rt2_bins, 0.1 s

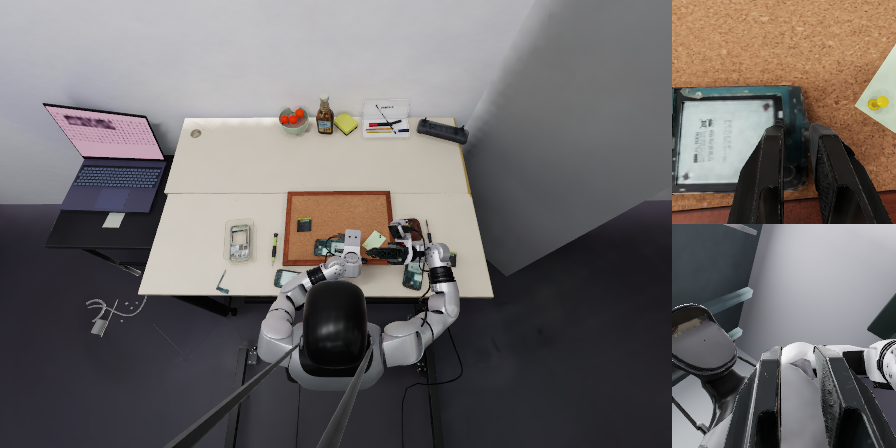R 226 -88 268, -15 89 43, 36 46 -81, 18. L 331 -44 30, 64 -5 -76, -7 -100 0, 14. Camera -46 -2 1002, 44 1 -90, 1 -100 -1

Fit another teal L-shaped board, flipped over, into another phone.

0 128 128 128 128 128 128 195 128 128 128 128 128 128 255
